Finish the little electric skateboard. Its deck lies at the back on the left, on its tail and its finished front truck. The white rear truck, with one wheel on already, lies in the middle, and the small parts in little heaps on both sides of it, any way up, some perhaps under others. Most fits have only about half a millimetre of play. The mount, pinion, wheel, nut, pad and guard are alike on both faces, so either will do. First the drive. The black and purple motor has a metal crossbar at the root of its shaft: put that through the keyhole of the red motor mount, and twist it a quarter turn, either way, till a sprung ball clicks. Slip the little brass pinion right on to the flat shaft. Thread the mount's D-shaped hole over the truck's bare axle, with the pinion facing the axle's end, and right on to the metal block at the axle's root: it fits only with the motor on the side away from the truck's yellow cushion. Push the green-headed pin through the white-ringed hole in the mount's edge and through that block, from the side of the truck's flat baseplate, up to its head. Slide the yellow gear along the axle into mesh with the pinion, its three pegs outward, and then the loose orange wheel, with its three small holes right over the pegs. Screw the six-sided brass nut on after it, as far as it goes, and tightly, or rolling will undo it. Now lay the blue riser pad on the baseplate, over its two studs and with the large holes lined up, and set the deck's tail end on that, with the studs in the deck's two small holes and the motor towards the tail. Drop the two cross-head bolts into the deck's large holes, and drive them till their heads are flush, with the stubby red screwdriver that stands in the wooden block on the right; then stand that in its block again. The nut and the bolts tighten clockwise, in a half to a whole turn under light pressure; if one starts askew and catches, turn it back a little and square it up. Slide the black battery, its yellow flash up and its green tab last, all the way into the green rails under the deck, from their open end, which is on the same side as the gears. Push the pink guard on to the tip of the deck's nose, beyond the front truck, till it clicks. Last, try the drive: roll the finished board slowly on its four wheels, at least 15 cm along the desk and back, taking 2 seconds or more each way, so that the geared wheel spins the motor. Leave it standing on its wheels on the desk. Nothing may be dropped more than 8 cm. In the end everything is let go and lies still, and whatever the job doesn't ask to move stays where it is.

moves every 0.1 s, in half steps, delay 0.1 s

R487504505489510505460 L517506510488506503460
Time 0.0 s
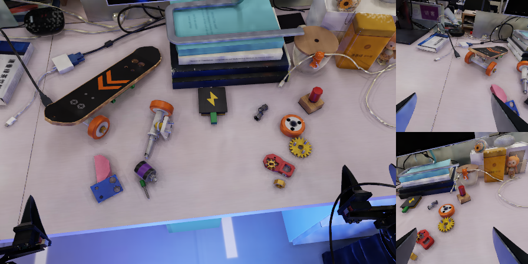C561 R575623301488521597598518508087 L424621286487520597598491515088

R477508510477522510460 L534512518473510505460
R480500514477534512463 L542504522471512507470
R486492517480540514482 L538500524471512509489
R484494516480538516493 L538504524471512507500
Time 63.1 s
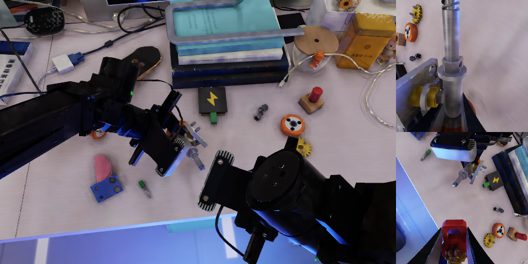C561 R519612291468577556537456582026 L495641324569572510452555431018

L549470453470478459490
L548468463492496465490
L547460471498500466490
L544462468498498464490
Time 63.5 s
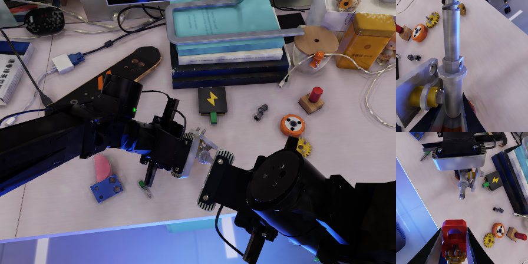C561 R519612291468576556537456582026 L501640317579561509470551419018

L546466463498500464490
L532466479501502474490
L525466489502502478490
L524468486502502478490
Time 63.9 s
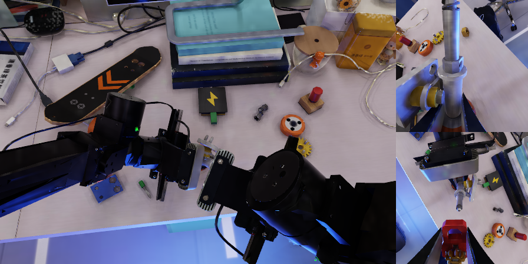C561 R519612291468576556537456582026 L506639312586550510480552417018

L526470481500504478490
L524470482500504480490
L522470486502504482490
L519472488502504484490
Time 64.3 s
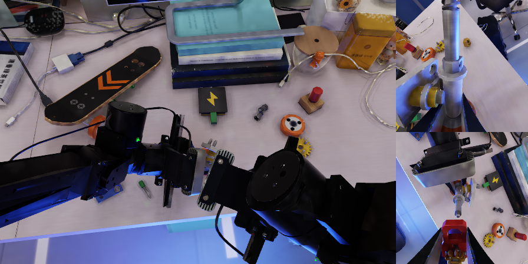C561 R519612291468576556537456582026 L510638308590543510485552416018

L517472488504504484490
L517474488504504484490
L515474490503504486490
L511474495503504490490
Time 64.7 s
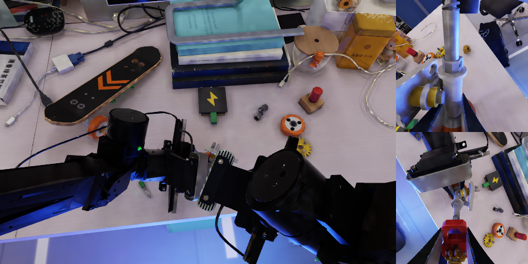C561 R519612291468576556537456582026 L512637307592538511488552416018

L506478497503504492490
L506478497505504492490
L506478497505506494490
L506478499505506494490
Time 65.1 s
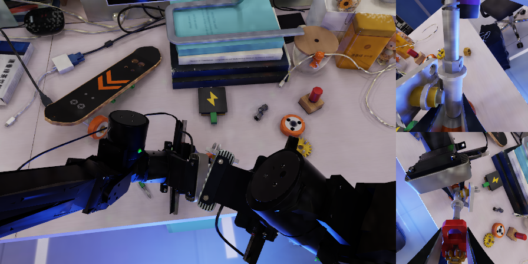C561 R519612291468576556537456582026 L512637306592537510488552415018

L504484498503504494490
L502492498
L502494500
hold
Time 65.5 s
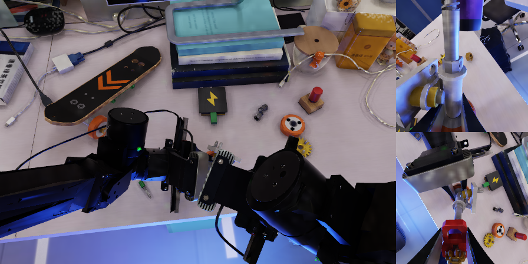C561 R519612291468576556537456582026 L513635306593535509488554416018

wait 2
R502506504502502500490
R503510508504504500490
R501512510
R499510512
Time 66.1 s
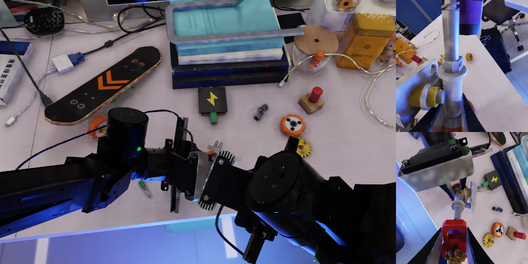C561 R520613291469576557538454581026 L513634306593535509488553416018

R492516515
R490526517
R490528517
R490522515
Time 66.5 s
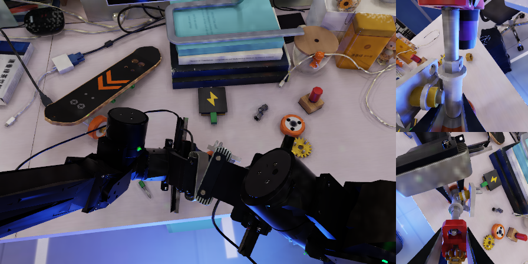C561 R519617294470575558539454580026 L513634306593535509488553416018

R489518511
R491512505
R493514505
R493516507
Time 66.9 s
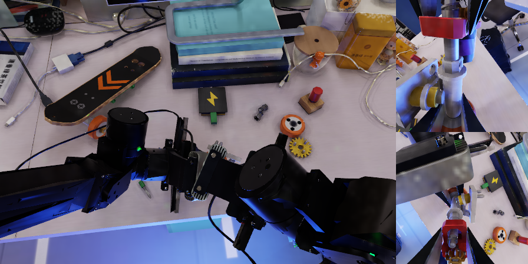C561 R517618296469575558539454580026 L513634306593535509488553416018

R493518507
R493516507
R493512505
R496508502
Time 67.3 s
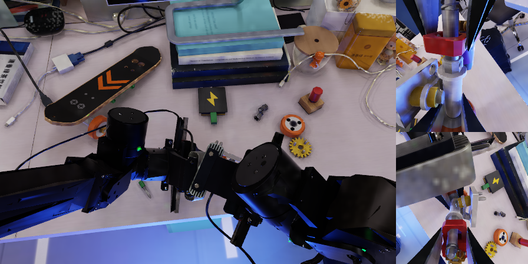C561 R517620297469575558539454580026 L513634306593535509488553416018

R498506500
R498506500
R498506500
R498504498
R498504498
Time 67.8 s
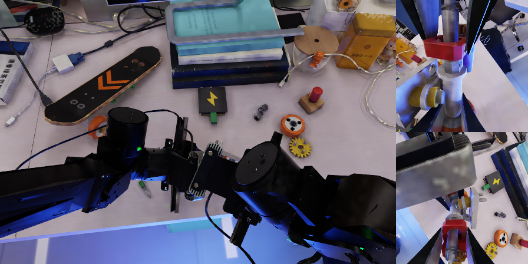C561 R517621298469575558539454580026 L513634306593535509488553416018

hold
hold
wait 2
R500502500500504500490
R500504502500506500490
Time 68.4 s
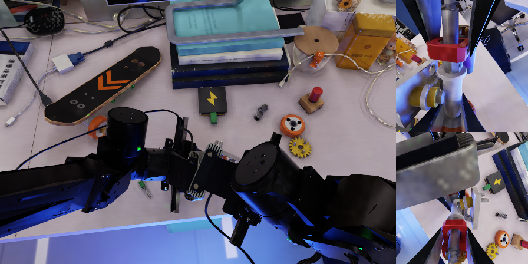C561 R516621297469576558538455580026 L513634306593535509488553416018

R500502502500506500490
hold
hold
R502496502
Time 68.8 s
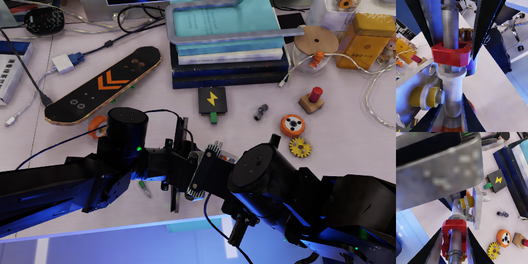C561 R516622297470576558540455580026 L513634306593535509488553416018

R502496502
hold
R500496502
R500498502
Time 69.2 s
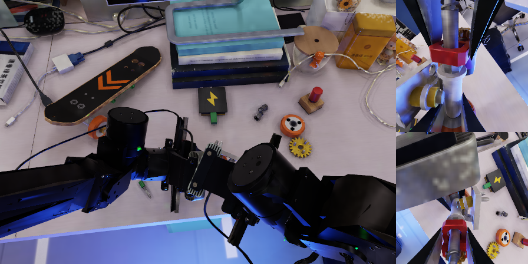C561 R516622298470575558541455579026 L513634306593535509488553416018

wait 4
R500502504
R497506506
R497506506500502502490
R499504506500504504490
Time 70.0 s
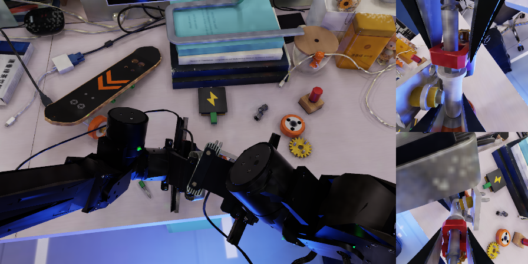C561 R516622298471576558541455579026 L513634306593535509488553416018

R498502504
R496504502500500502490
R496502502502496498490
R496502504502494496490
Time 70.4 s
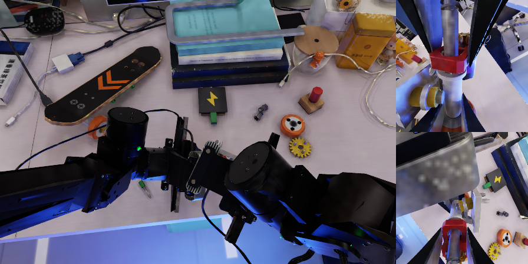C561 R516623299471576558542455579026 L513634306593535509488554416018

R498502504502494496490
R500502502
R497506506500498502490
R495510508500500504490
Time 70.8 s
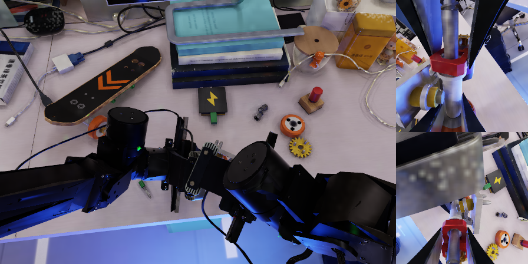C561 R516623299471576558539454580026 L513634306593535509488554416018

R493510507
R495506506
R498504502
R498504502 L502498496
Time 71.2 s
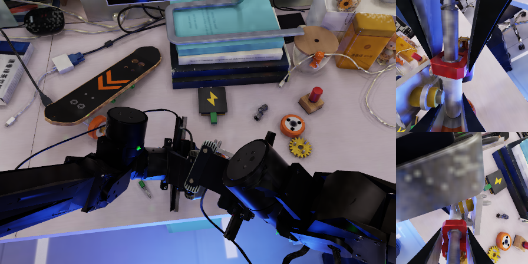C561 R515624300471576559540454579026 L512635307593536510489553416018

R498504502 L502498496
L502498496
L503498494
L503498494
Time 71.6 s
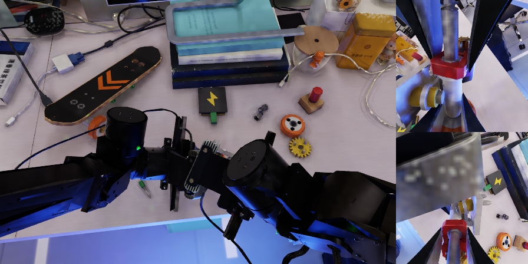C561 R515624300470575559540454579026 L512635307593536511489553416018

L505496494
L505496494
L505496494
L505496494
L503496494
L505496494
R500500500500502500514 L505496494
R500500500500502500510 L502496496
R500498500500502500508 L502496496
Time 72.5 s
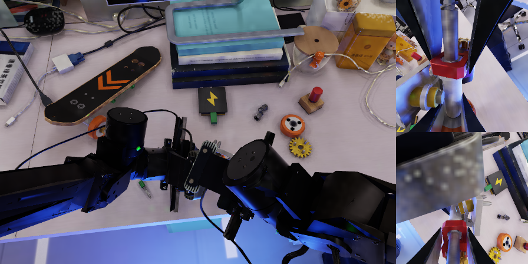C561 R515625300469576558540455580036 L514633304594533506486553417018

R504496502 L488510517501492506490
R506496501 L488510517501490506490
R506496501 L488510515501492506490
R514474483 L491510513501492506490
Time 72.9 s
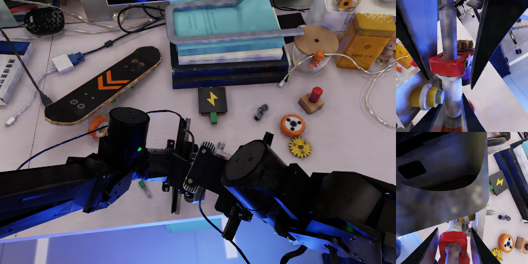C561 R515625300470575559541454579036 L513633305594533507487554417018

R520454464 L495508510499494506490
R521450458 L497504506
R527482451486510501500 L500502504
R533508439476522499500 L500498504
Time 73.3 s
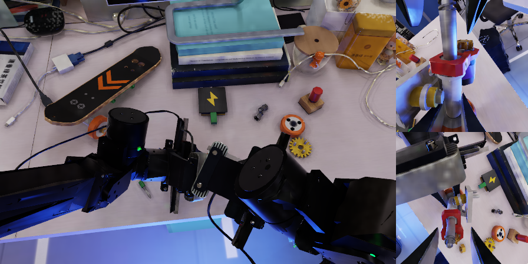C561 R519617294471575559543455578036 L513635306593536509487553416018

R524524448474524501500 L472494503500490498490
R512524465476524501500 L441490502498480498490
R503524474478522502500 L423490504496474496490
R498520478482514502500 L447492507496480498490
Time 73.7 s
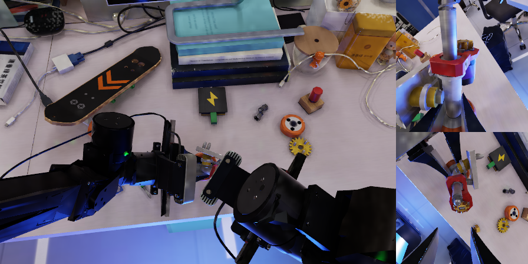C561 R522620288480583552556466576036 L503633306592535518497553415018

R488520483482512502500 L449492503496482498490
R477522490480514502500 L438492499494480497490
R471526489477518504500 L423492502494474497490
R481520488482512502500 L447494503496482498490
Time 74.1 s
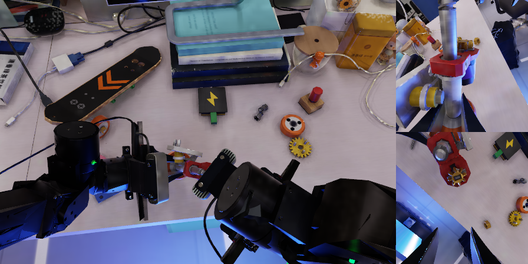C561 R519623287484587546564474572036 L492631306589534530509551414018

R477518494482514502487 L450496501496484498490
R466522498480516502487 L436496499494480495490
R458526502477518504492 L424492498494474495490
R472520497482512502500 L450494497494484495490
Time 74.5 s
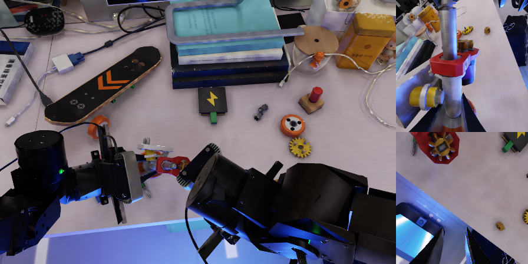C561 R512627288487591539571481567023 L479630307584534542522549416018

R466518500482514502500 L452494497494484495490
R453520505480516500500 L438496496492482495490
R445526508478518502500 L426494496492478495490
R466520502482514502500 L452498495492486495490
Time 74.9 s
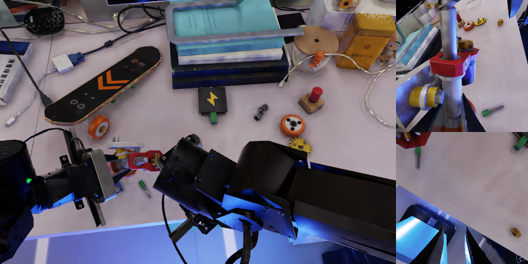C561 R503630290490594532578488561023 L467628307578533553534548419018

R461516506482512500500 L454498493492486495490
R446516512482512500500 L441496492492482495490
R436520517480514502500 L426494494492478495490
R461516508484510500500 L452500493492486495490
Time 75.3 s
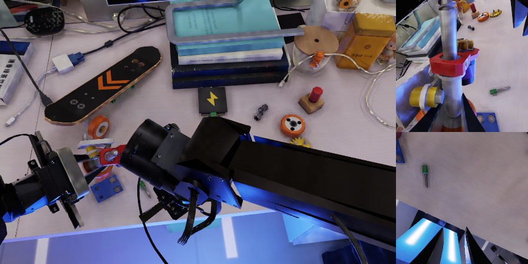C561 R493632295491596525584494554023 L455626307571533562545546424018

R461514508484510500500 L455500491492486495490
R448514515484510498500 L443496492493482493490
R442518516482510500500 L430496495493480493490
R463514506484508498500 L452500495494486495490
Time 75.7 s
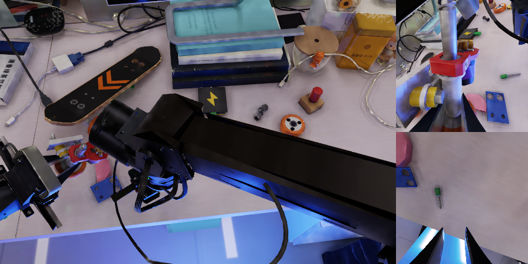C561 R483634300491598520587498549023 L444625307563534570556543429018

R476514499486506497500 L464498494494490495490
R480516500486504495500 L466494496496492496490
R482520498486504495500 L466494498496492496490
R488516495488504495500 L474496497498494496490
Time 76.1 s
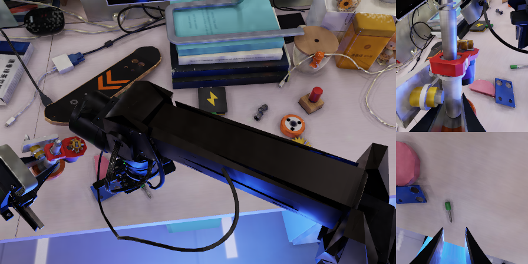C561 R477637303494599515589499545023 L436624306557535574563540433018

R491512493490502495500 L480496496498496496490
R493510493490502497500 L486498497498496496490
R495510491490500497500 L488498499
R495508491490500497500 L488498499498498498490
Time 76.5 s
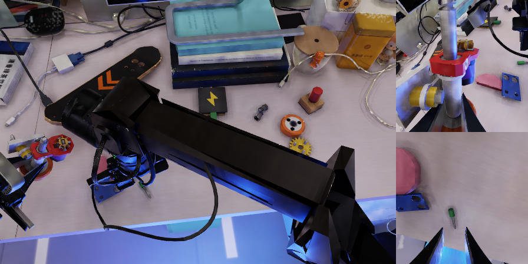C561 R475638304495599513590498543023 L432624306554535577565540436018

R495508491490502497500 L488498499498498496490
R495510491490502497500 L488498497498498496490
R499508490490500497500 L494498497
R501504488492500497500
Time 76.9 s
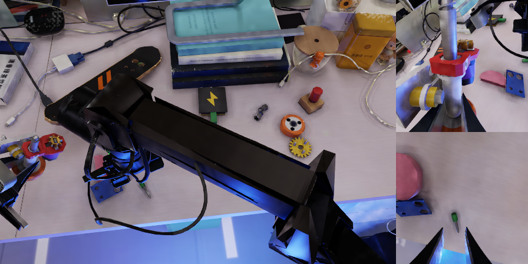C561 R473640305496599511591498542023 L429623306551536578568539438018

R503502486494498497500 L504500498
R503502486494498497500 L504500498
R501502488494498499500 L504498498
R501502488
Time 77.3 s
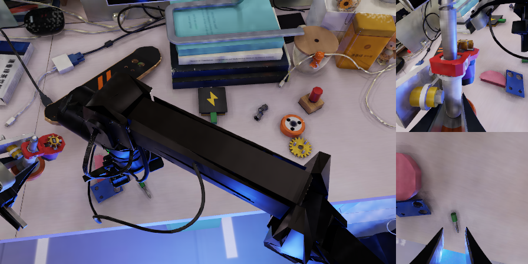C561 R474639305497599510591498542023 L430623306552535578568539437018

R501502490
R501500494
R498496496
R498496498
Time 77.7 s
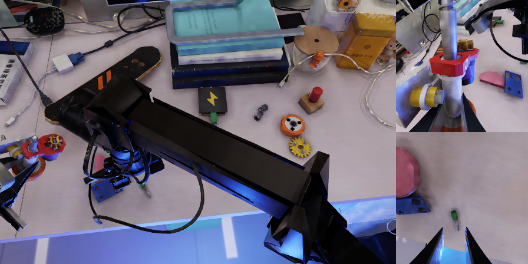C561 R474640304497600508591499542023 L430623306553535577567538437018

hold
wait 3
R498516500500486500500
R498530500500474500500
R496530502502476500500
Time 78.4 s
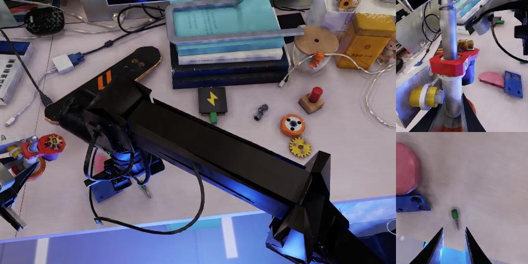C561 R474643303498600507587499549023 L430623306553535577567538437018

R494526503502484502500
R493520505502492502500
R495520506
R498520504500496502500
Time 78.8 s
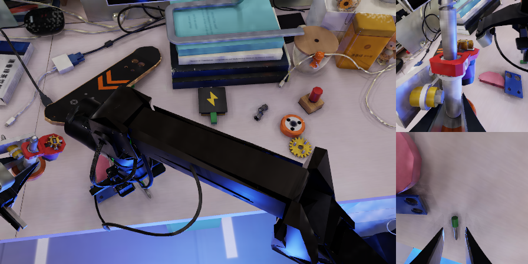C561 R473646303496600508583499555023 L430623306553535577567538437018

R498522504
R498516504
R498514504
R498516504
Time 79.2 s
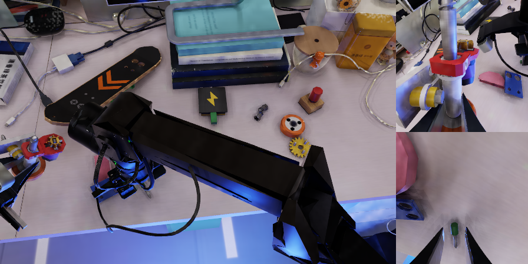C561 R473650303496600507583499556023 L430623306553535577567538437018

R498510504
R500506504
R502506502
R500506502
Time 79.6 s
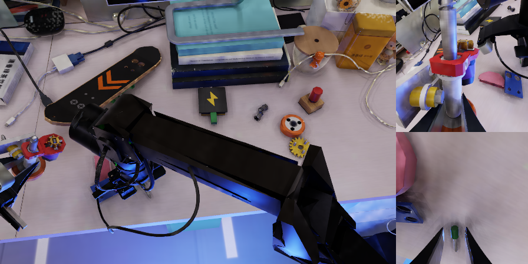C561 R473650304495600508583500556023 L430623306553535577567538437018

R500506502
R500504502
R500504502
R502504500
R500504500
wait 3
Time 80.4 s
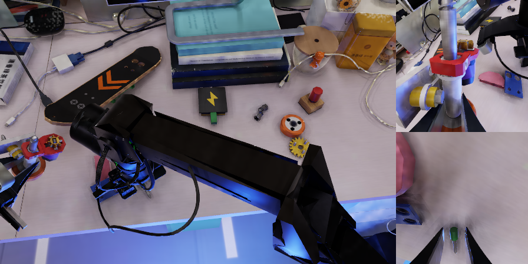C561 R473651304495600508583500556023 L430623306553535577567538437018

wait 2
R502500500
R502500500500498498477
R502500500500498498477
R502500500500500500490
R500500500500500500493
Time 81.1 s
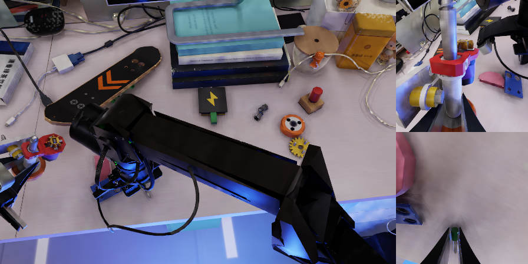C561 R473651304495600508582500557008 L430623306553535577567538437018

R500500500500500500493
R500500500500500500493
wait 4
R504474500 L530506503500502498490
R508448503 L560510504499506494490
R510436503 L566512507499504492490
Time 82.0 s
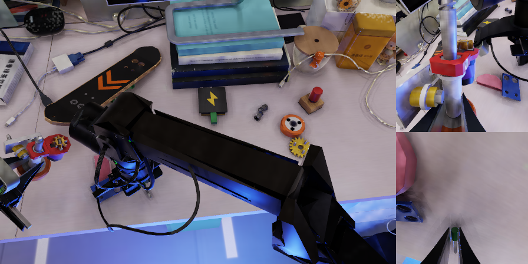C561 R473647304495600507582500557008 L436624306557534575565537434018

R525434507502502502493 L559510510499502494490
R539434512502504504493 L561510510499502494490
R541432516503504506493 L561510508499502494490
R540432518503504508493 L561510510501500492490
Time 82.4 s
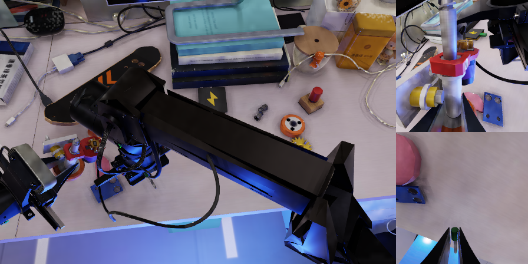C561 R479635306494599509584501555008 L450626306563532570562533429018

R543434515501504506493 L561510512501500492490
R539436510501502506493 L559508512501500492490
R543438513501502506493 L561506514501500492490
R545438515501504506493 L563506513501500492490
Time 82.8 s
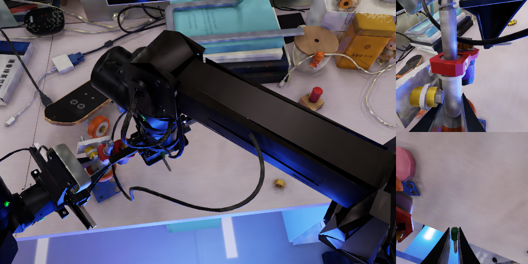C561 R487624309490599510585503552008 L464629307569529566560528425018

R545440515501504508493 L561506512503498494490
R552454524499506506493 L561504514503498492490
R557468532495508506493 L563502517503500492490
R557480534493510505493 L558498518505500492490
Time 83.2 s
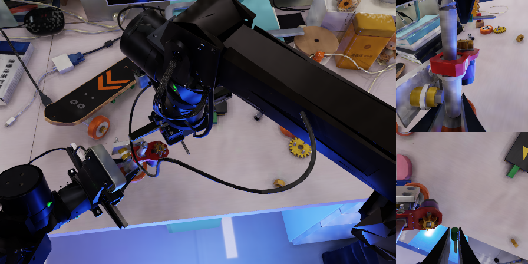C561 R497615314487599510587506548008 L478632308573527562557525422018

R540490540495514510493 L561498516505498490490
R521496544499516514493 L561500516503498490490
R508498543498516516493 L557498516503498490490
R503498530501512512493 L533494515505496494490
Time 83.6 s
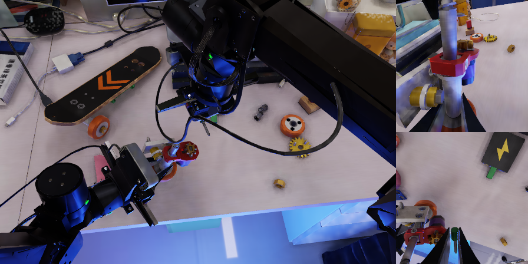C561 R504614323483598509591512539008 L491633309578524558554522419018

R491502511501508508493 L525494515505496494490
R480506498499506506493 L525494515505494494490
R479502494499504508493 L525496511503496494490
R483502494501504506493 L521494512503496494490
